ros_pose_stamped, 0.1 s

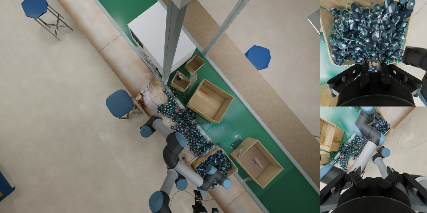R 93 -183 680, 0 0 -100, -66 -75 0, 85. L 334 -350 220, 0 0 -100, -100 -3 0, 28. Camera 222 382 1510, 3 4 -100, 82 -57 0
right_pose: {position: {x: 0.0928, y: -0.1834, z: 0.6800}, orientation: {x: 0.937, y: -0.351, z: -0.001, w: 0.002}}
right_gripper: {position: 0.0850}
left_pose: {position: {x: 0.3337, y: -0.3498, z: 0.2200}, orientation: {x: -0.718, y: 0.696, z: 0.002, w: 0.001}}
left_gripper: {position: 0.0283}

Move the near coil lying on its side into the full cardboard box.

left_pose: {position: {x: 0.3344, y: -0.3074, z: 0.2867}, orientation: {x: -0.718, y: 0.696, z: -0.002, w: -0.001}}
left_gripper: {position: 0.0696}
